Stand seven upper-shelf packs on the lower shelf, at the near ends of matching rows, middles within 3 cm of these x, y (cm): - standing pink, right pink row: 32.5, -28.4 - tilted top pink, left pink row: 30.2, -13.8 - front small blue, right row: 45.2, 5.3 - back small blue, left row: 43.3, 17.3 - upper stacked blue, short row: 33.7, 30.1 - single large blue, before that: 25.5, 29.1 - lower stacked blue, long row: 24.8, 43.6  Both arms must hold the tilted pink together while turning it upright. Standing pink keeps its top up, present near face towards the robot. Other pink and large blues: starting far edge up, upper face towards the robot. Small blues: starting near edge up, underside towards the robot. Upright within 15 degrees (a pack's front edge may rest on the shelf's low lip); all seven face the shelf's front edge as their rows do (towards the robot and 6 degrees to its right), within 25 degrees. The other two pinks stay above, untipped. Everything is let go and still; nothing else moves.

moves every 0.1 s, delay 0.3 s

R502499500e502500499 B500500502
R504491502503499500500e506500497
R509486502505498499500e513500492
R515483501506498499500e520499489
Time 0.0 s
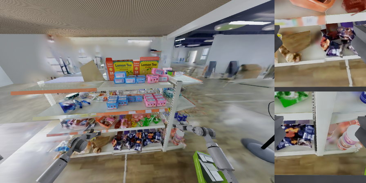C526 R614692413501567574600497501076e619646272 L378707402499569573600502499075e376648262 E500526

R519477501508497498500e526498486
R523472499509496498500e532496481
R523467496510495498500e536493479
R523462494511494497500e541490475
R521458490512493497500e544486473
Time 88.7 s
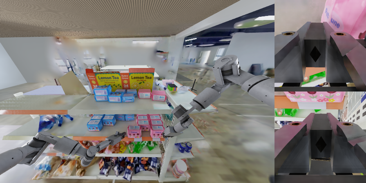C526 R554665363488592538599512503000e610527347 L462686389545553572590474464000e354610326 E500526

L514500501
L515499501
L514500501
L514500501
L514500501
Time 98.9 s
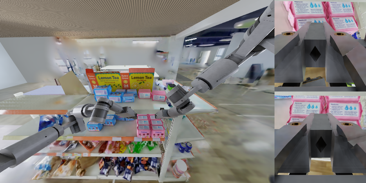C526 R535616372487577562599511508000e594491326 L492617373540578549592467478000e394584348 E500526

R496486503501499501500 L499487502e504499500
R497487503 L500487502500500499500
R497487504501499501500 L499487503
R496487505 L499487503501500499500
R497487505501499501500 L499486504
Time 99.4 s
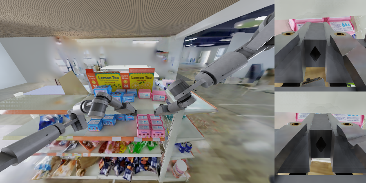C526 R533608374485576563599512509000e598487323 L492609374540577549592467478000e396581349 E500526

R497487505 L499487504
R497487505501500501500 L499487504501500500500
R496487504501500502500 L499487504
R496487504501499502500 L499487504501501500500e503498500
R497487505 L499487504e503499500
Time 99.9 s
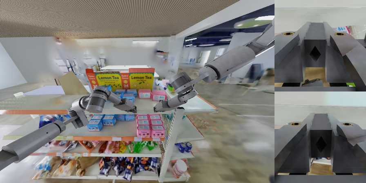C526 R531602376483575564599513510000e602485321 L491603375541576550591466477000e396577350 E500526

R497488506502499501500e502494493 L499488505
R496488506e501494493 L499488506501500499500
R496488507502499501500 L499488506
R496488507 L499488506501500500500
R496488506502499501500 L500488506
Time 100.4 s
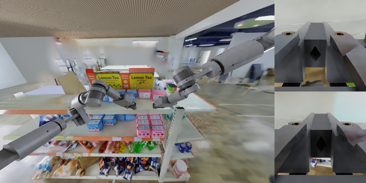C526 R529595379480573566598516513000e605483318 L491596378541575551591466476000e397574351 E500526

R496488506 L500487506502500499500
R496489507501499501500 L499488506
R496490509502499502500 L500491508
R495492510503499501500 L501491510502500500500
R495493510502499501500 L501492511
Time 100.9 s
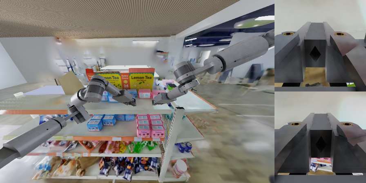C526 R528589382478571567598516515000e606482317 L490590381542574553591466475000e397571352 E500526

R495493511502499501500 L501493511501499500500
R495493511503499501500 L501492511502499500500e503499500
R495493511503499501500 L501492511
R495492511502498501500 L501493511501500500500
R495493511502499501500 L501492511502500500500
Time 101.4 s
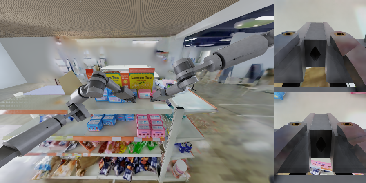C526 R524584388475567570597518518000e607482317 L490585387541572555591467474000e396568352 E500526

R495495512503499501500 L502495512
R494498512503499500500 L503498513502499500500
R495499513503499501500 L503498513
R495500513 L502499513502500500500
R495500513502499500500 L502499513502500500500
